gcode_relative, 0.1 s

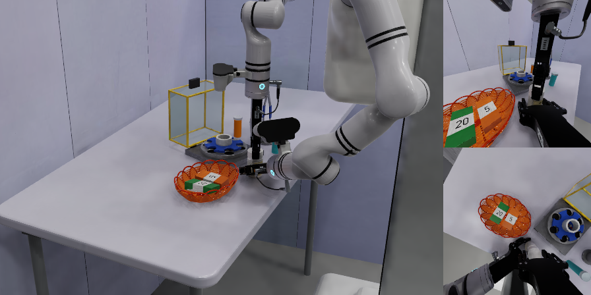R 227 68 70, 0 0 -100, 38 -92 0, 49. L 226 70 19, 61 -67 -43, -74 -67 0, 54. Camera -151 1232 592, 34 -85 -39, -93 -37 1

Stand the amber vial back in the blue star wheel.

T1 G91 G1 X2.6 Y-5.4 Z9.5 A0.0 B0.0 C1.5 S50.1
T2 G91 G1 X-5.8 Y6.2 Z5.3 A0.0 B0.0 C0.0 S53.6
